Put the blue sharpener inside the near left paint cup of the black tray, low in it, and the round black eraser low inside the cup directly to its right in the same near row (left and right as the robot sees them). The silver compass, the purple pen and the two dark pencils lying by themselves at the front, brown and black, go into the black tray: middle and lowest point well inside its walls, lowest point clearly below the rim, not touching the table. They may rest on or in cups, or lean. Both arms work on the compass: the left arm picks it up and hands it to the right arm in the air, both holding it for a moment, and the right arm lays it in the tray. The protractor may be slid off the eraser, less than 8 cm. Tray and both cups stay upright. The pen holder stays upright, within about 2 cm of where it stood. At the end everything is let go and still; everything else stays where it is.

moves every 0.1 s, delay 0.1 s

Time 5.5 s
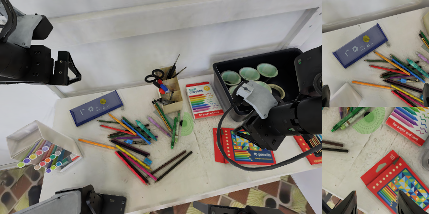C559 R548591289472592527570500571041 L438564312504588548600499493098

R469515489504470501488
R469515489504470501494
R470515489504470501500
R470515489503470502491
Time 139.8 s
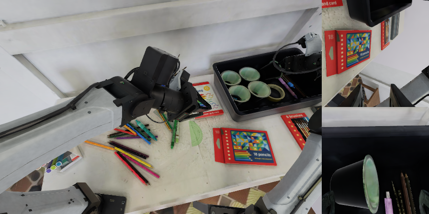C559 R632616372491570571598495517090 L530591302585553506553415505030

R477479506506496505500
R477479506506496503500
R477481506505496502500
R475481506504496501500
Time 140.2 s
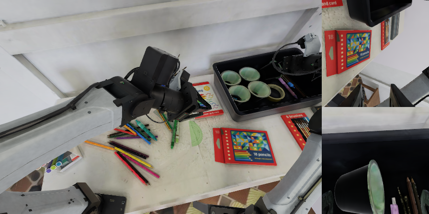C559 R630617373488567573599500516092 L530591302585553506553415505030

R476480507505496501500
R478479506505496500500
R481477504504496500500
R483475503504496500500
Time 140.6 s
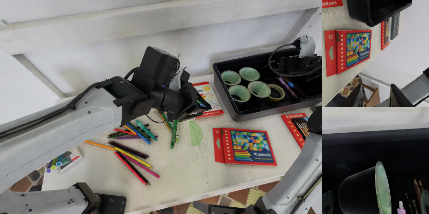C559 R628619374487567573599501517092 L530591302585553506553415505030

R484474503504496499500
R483474503504496499500
R484474503505496499500
R485478502504496500500
R491486502503497500500
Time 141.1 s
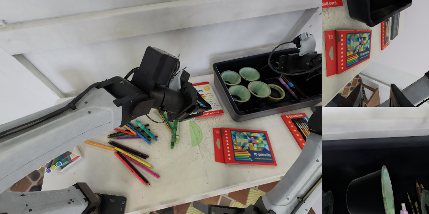C559 R625614374486566574598500519092 L530591302585553506553415505030

R496497501
R499504500
R500505499
R501503500
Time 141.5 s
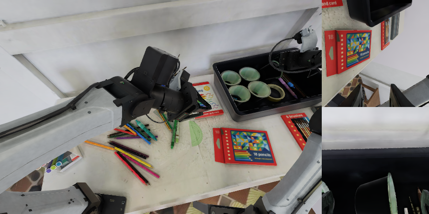C559 R623612374484564575598500520092 L530591302585553506553415505030

hold
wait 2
R501507501
R501513502
R501524501
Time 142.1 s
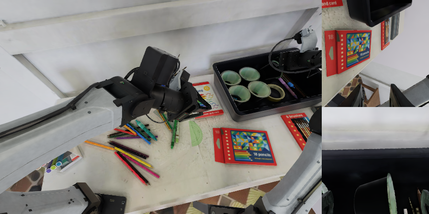C559 R624612375485563576598499520092 L530591302585553506553415505030

R500532500
R499530499497500502500
R498532499496500502500
R499534499496501502500
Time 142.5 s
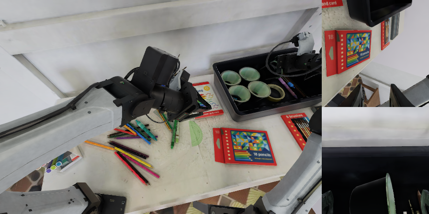C559 R624615376486562577598498520092 L530591302585553506553415505030

R499534499496501502500
R498535498495500503500
R498535498495500503500
R499537498495500503500
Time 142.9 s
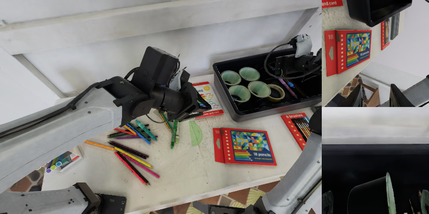C559 R624617376486561578598497520092 L530591302585553506553415505030

R498537498495501503500
R498538497495501503500
R498537497495500503500
R498537497495500503500
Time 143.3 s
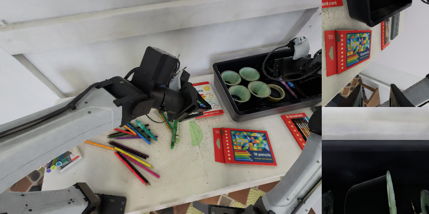C559 R624620376486561578598496520092 L530591302585553506553415505030

R498534498495500503500
R498533497495501503500
R498530497495501503500
R498529497495500503500
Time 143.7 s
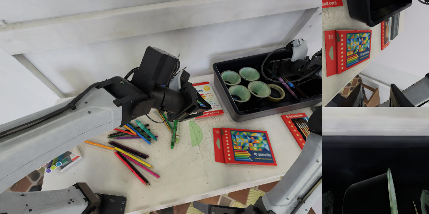C559 R624622376486561578598496520092 L530591302585553506553415505030

R498527498495500503500
R498527498495500503500
R498522498496500503500
R499511499
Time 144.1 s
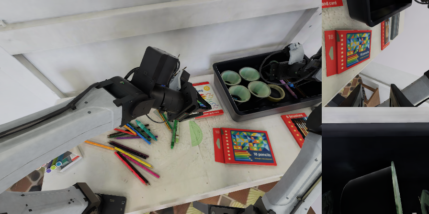C559 R624627375485563576598499520092 L530591302585553506553415505030

hold
hold
R500498501
R501498501
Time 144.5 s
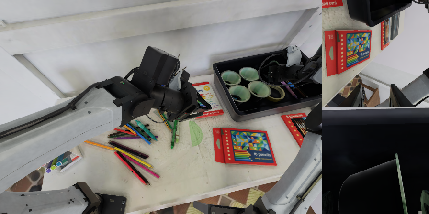C559 R624629375484564575598500520092 L530591302585553506553415505030

R501498501
R501498501
R501498501
R501498501
R501498501
R501498501
R504498502
R507497502
R510498502
R512498502
R514498501
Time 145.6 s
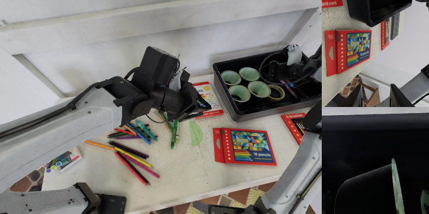C559 R624628377484564575598501521092 L530591302585553506553415505030

R515498501
R513498499
R515499498
R517499497
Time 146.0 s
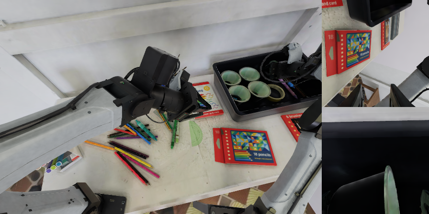C559 R625628378482564575598501522092 L530591302585553506553415505030

R518499497
R519499496
R519499496
R517499496
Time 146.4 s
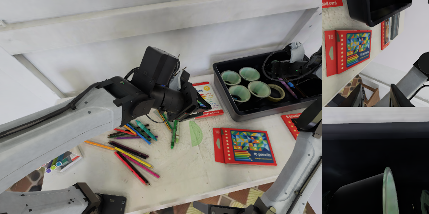C559 R628628379482564575598502522092 L530591302585553506553415505030

R514499496
R511500495
R510500495
R510500495
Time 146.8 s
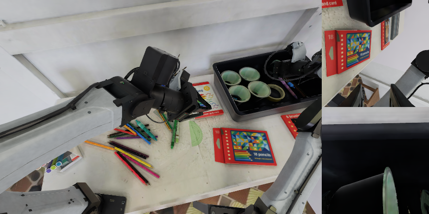C559 R629628379482564575598501522092 L530591302585553506553415505030

R510500495
R509500495
R506500497
R502500499
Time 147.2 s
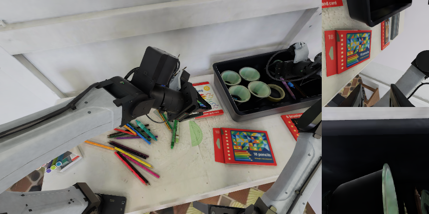C559 R631628378483564575598501521092 L530591302585553506553415505030

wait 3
R497497499
R496494499
R496487497
R497481496
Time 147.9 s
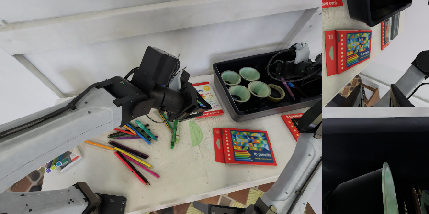C559 R632628378483564575598501521092 L530591302585553506553415505030

R498476496
R500469498
R502467501504500497500
R502469501504501496500
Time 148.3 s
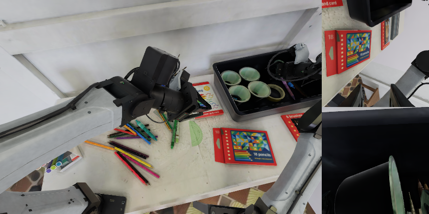C559 R631628376482566573598504521092 L530591302585553506553415505030

R502472501504501497500
R502473501503501497500
R502473501503501497500
R502472501504501497500
R502473501504501497500
R501478500503500497500
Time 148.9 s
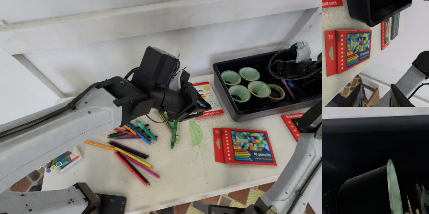C559 R631625377483565574598502521092 L530591302585553506553415505030

R501492499
R500507499
R500513499
R500513499
